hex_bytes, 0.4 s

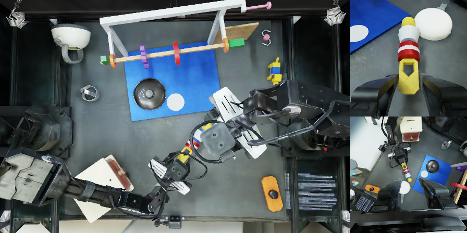R 84 559 -7, -46 84 -30, -53 1 85, 46. L 20 823 -91, 50 64 58, 78 -4 -62, 32. Camera 870, -1 100 6, 100 1 0

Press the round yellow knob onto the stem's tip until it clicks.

7F980B8017F37FC7FE45B7EF7FF80F7F27F481FAE4
